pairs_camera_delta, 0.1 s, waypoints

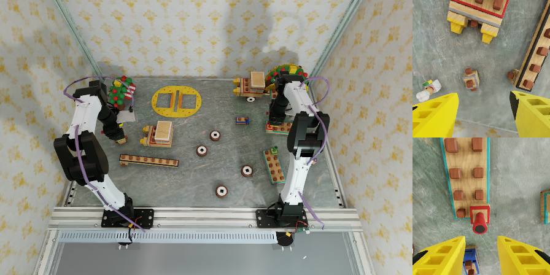R 307 -81 1038, 0 50 87, -13 86 -50, 35. L -359 -31 952, 12 42 90, 30 85 -44, 57. Camera 954, 1 -49 -87

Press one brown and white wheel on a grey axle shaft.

R: position x=+0 y=+0 z=+0 rotation rx=-0.2 ry=-0.3 rz=-0.2 grip=-1 | L: position x=+50 y=+12 z=-41 rotation rx=-1.5 ry=-5.8 rz=+4.3 grip=+1
